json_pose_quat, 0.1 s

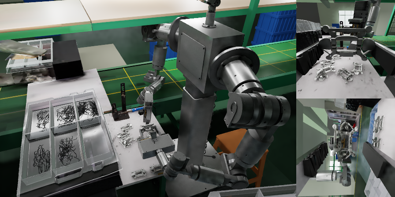R 290 66 182, 34 94 -7, 6 -10 -99, 58. L 305 113 173, -2 -100 -1, -100 2 1, 80. Camera 608 947 985, -28 -78 -56, -94 34 0
{"right": {"position": [0.290, 0.066, 0.182], "rotation": [0.664, -0.727, 0.092, -0.148], "gripper": 0.058}, "left": {"position": [0.305, 0.113, 0.173], "rotation": [0.508, 0.499, -0.504, 0.489], "gripper": 0.080}}

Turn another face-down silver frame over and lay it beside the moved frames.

{"right": {"position": [0.290, 0.061, 0.187], "rotation": [0.625, -0.759, 0.058, -0.176]}, "left": {"position": [0.306, 0.118, 0.176], "rotation": [0.508, 0.500, -0.504, 0.488], "gripper": 0.068}}
